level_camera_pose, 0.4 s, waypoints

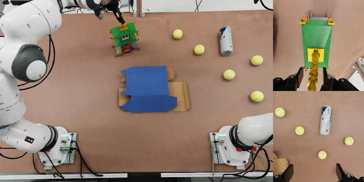R 579 561 641, 2 100 -1, 100 -2 0, 88. L -98 752 739, 31 94 10, -36 2 93, 44. Camera 1039, -1 94 35, 100 1 0
R645640410502600499600498500088 L475688435531594510464502593044

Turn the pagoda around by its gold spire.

R645640410502600499600498500089 L476689435532594512467499594002
